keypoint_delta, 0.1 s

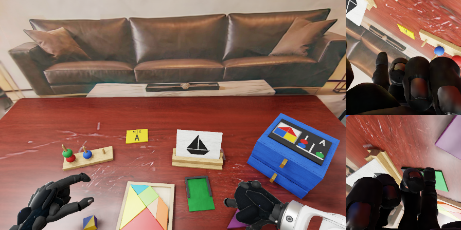R 202 581 209, 1 100 0, 49 0 -87, 62, tips -71 -117 166, -43 -190 170, -30 -151 102, -14 -149 95, -3 -130 70. L -223 486 225, 87 30 39, -42 3 91, 49, tips -38 126 204, -19 177 195, -1 133 118, 2 131 100, 14 126 83. Camera 616, 0 68 73, 100 0 0

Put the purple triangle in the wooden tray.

R506501497499501505500501495t500500500i500500500 L500500500498500504502500496t500500500i500500500m500500500l500500500
